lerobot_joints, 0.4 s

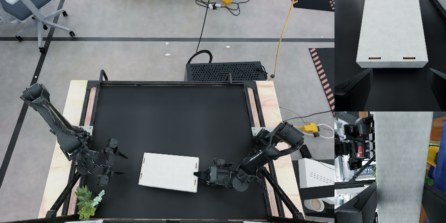R joints 48 108 28 61 54 105, -175 -109 96, 14 97 -18, -1 -18 -98, 42. L joints -49 56 29 -18 -34 -26, -142 211 144, -10 -81 -58, -99 13 -2, 60. Camera -294 19 1025, 42 0 -91, 1 -100 0
{"right_j1.pos": 48.1, "right_j2.pos": 107.8, "right_j3.pos": 28.1, "right_j4.pos": 61.0, "right_j5.pos": 54.5, "right_j6.pos": 104.5, "right_grip.pos": 53, "left_j1.pos": -49.1, "left_j2.pos": 55.8, "left_j3.pos": 29.4, "left_j4.pos": -17.5, "left_j5.pos": -33.8, "left_j6.pos": -26.4, "left_grip.pos": 75}

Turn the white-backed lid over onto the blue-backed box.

{"right_j1.pos": 48.0, "right_j2.pos": 107.9, "right_j3.pos": 28.1, "right_j4.pos": 61.2, "right_j5.pos": 54.5, "right_j6.pos": 104.5, "right_grip.pos": 73, "left_j1.pos": -49.1, "left_j2.pos": 55.8, "left_j3.pos": 29.4, "left_j4.pos": -17.5, "left_j5.pos": -33.8, "left_j6.pos": -26.4, "left_grip.pos": 75}
